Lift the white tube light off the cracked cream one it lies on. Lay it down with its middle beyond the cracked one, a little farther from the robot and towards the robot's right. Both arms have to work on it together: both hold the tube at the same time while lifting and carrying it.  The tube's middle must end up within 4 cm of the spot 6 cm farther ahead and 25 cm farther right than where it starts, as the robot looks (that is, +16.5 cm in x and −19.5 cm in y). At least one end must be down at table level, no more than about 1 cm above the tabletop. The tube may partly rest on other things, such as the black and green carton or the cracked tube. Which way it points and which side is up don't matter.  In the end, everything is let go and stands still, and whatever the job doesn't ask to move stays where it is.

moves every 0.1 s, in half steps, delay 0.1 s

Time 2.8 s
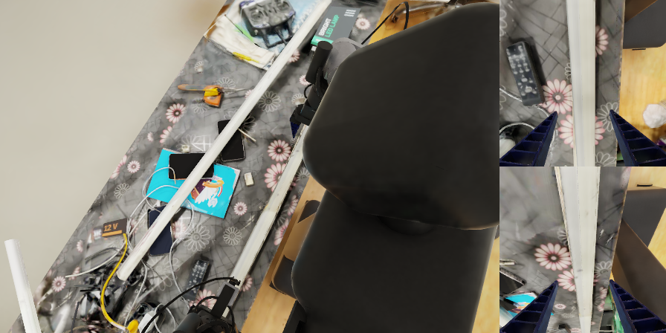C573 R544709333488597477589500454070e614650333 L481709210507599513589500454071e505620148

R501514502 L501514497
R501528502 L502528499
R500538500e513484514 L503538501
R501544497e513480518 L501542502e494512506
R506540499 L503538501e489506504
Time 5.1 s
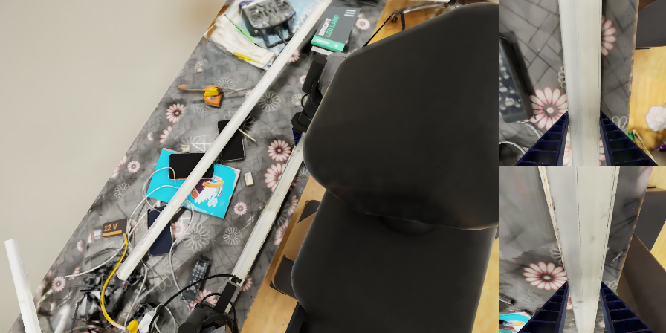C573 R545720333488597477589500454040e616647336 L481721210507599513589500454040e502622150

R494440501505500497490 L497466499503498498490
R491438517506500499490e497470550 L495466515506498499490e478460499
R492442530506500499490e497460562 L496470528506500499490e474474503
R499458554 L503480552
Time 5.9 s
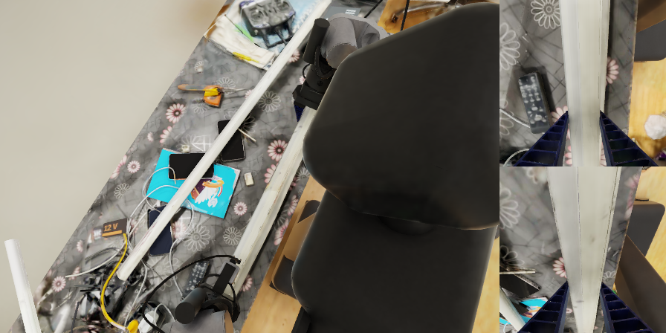C573 R544703349491598481590500456040e615636352 L483712226509598517590499455040e495627156

R524488620 L527494617
R527490621503502498490 L528494618
R529492620e485458537 L529496620
R530504610e479464535 L531508609502500499490
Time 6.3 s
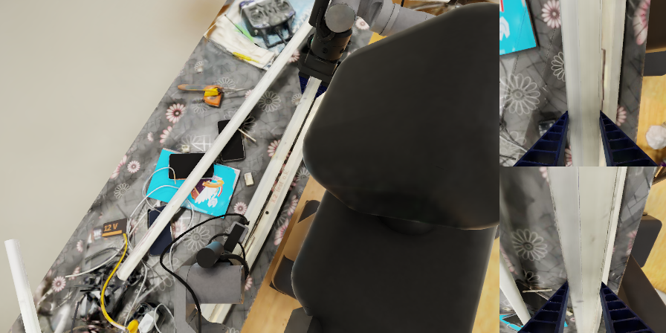C573 R550701376491598483590501457040e612628359 L489712252510598519590500456040e488647176

R531514605 L532516602
R532524586 L532524583e481524583
R529526573 L528526572e481512571
R522524550 L519524549
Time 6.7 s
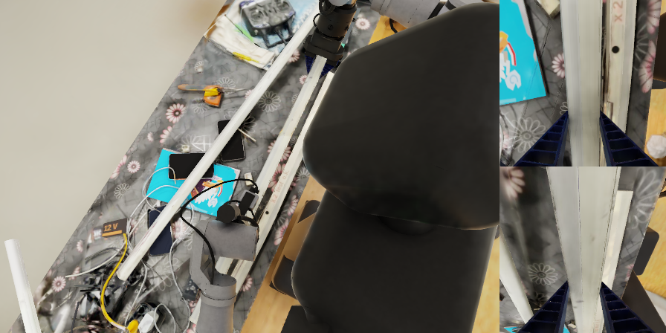C573 R556705394492598483590500457040e608625364 L495716270510598520590500457040e486655193

R516520535 L516522532
R506510518 L508512514
R501502506 L502504503e491496505
Le491494501
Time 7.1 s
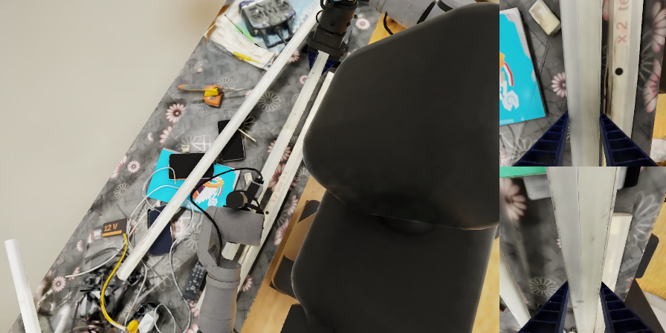C573 R558708398492598483590500457040e605626366 L497718274510598520590500456040e486656199

hold
hold
hold
R500504500 L500504500
R500508500 L500508500
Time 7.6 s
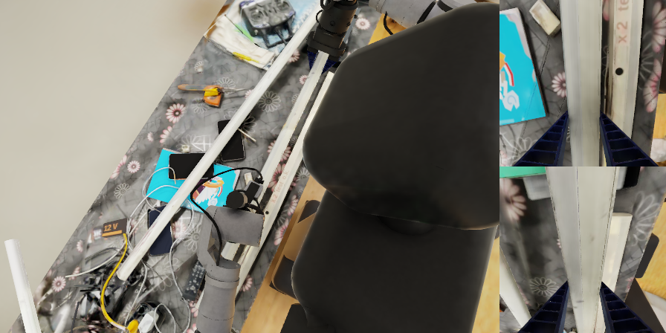C573 R558708398492598483590500456040e605626366 L497719274510598520590500456040e485656199

R500512500 L500510500
R500510500 L502510499
R500510500 L502510499e488492500
R500510500 L502510499e486490499
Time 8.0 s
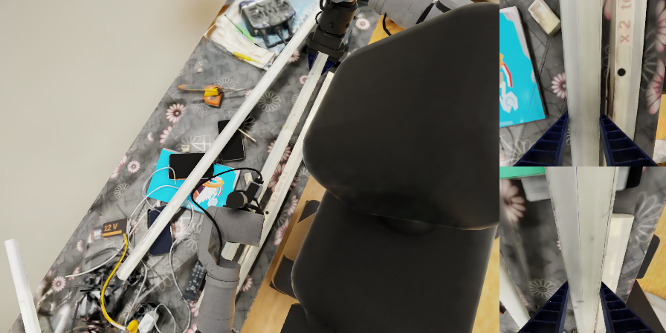C573 R558709398492598483590500456040e605626366 L497720274510597520590500456040e485655199

R500510500 L499508498
R500510500 L501508497
R500510500 L499510498
R500510500 L499510498
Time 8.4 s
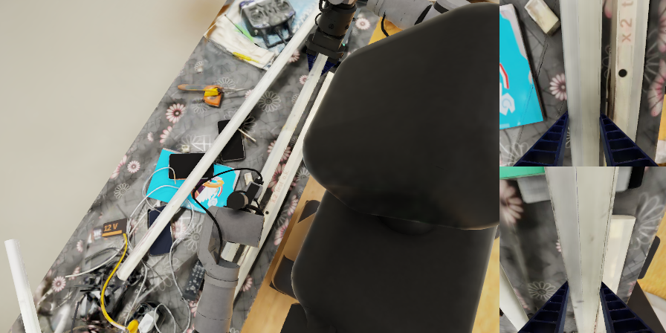C573 R558711398492598483590500456040e604627366 L497722274510597520590500456040e483654199

R502510499 L501510497
R500510500 L501510497
R500500500 L500500500
hold
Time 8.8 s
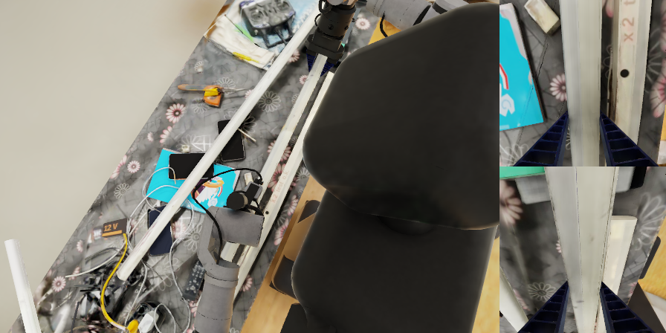C573 R558711398492598483590500456040e604627366 L497722274510597520590500456040e483654199

L499500498
hold
R502500499500500500517 L502500499500500500517
R500500500500500500517 L502500499500500500517
R502500499500500500513 L500500500500500500513
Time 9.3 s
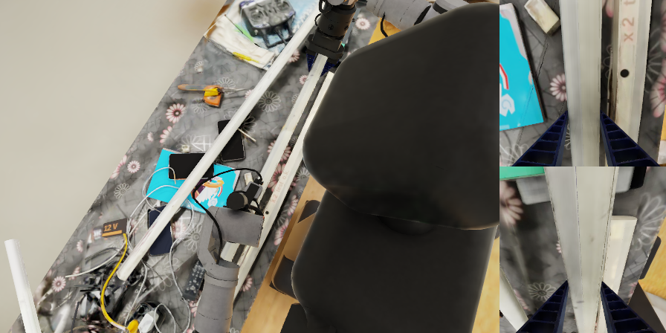C573 R558711398492598483590500456054e604627365 L497722274510597520590500456053e483654199

hold
hold
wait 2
R499480498500500500507 L498478497498500501507
R499460498500500500507 L499456494495500503507
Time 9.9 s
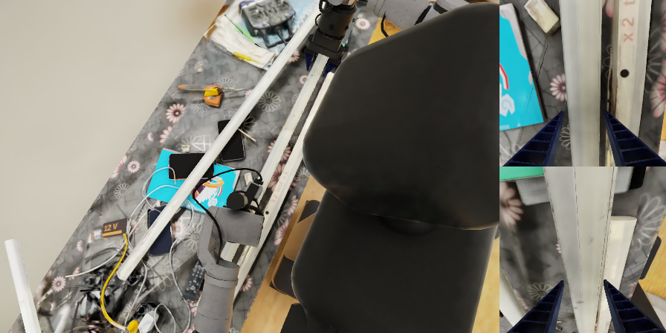C573 R558710398492598483589500455058e605626366 L497721273510598519590499456057e482654199

R501436502500498500512 L490428487493500504512
R501424502500498500509 L485414479493500504509
R499420503500500500505 L475410466496500505505e441442498
R500422500 L472412456496502505500e436428486
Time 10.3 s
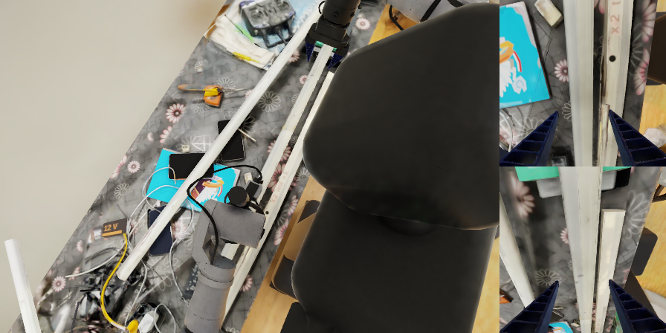C573 R558696398491598483590500455069e607620367 L495706268508599513590498457068e477649200

R501440502e511448510 L471430462495502507500
R501456502e510450508 L479448473
R504480500 L491474484e478466490
R503494498 L495492496e484476496
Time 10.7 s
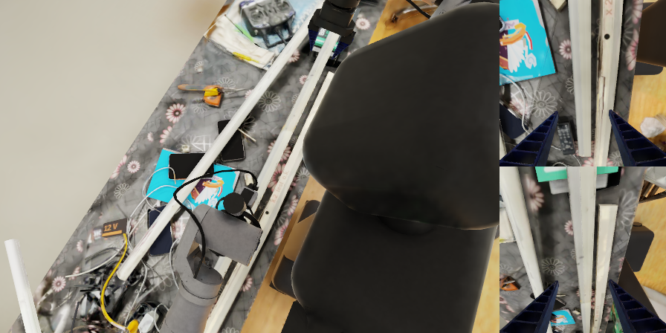C573 R558687399491598483590500455069e609613368 L491695262506599511590500456068e470641198

hold
hold
hold
hold
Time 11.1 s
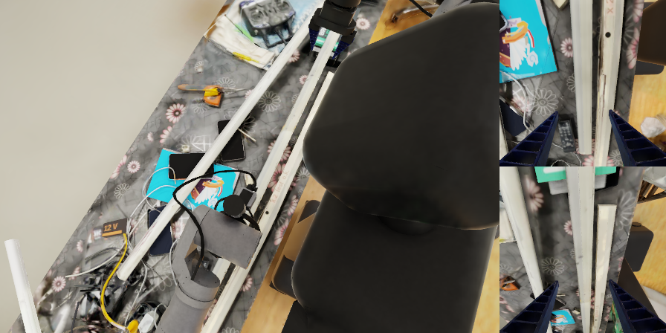C573 R558686398491598483589500455069e609612368 L491695261505599511590500456068e468638197

hold
hold
hold
hold
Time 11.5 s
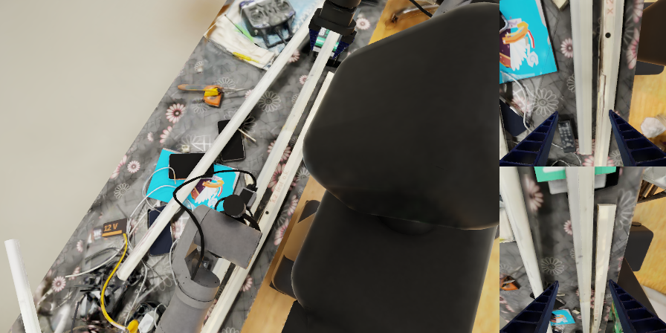C573 R558686398492598483590500455069e609612368 L491695261505599511590500456068e468638197

hold
hold
hold
hold
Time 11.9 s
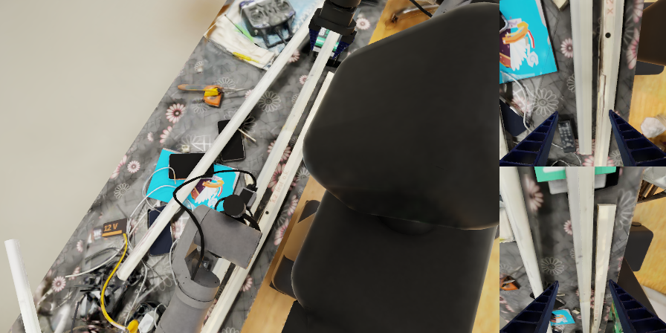C573 R558686398492598483590500455069e609612368 L491695261505599511590500456068e468638197

hold
hold
hold
hold
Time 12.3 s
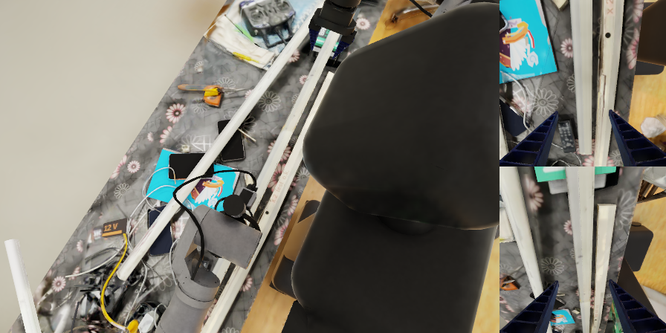C573 R558686398492598483590500455069e609612368 L491695261505599511590500456068e468638197

done
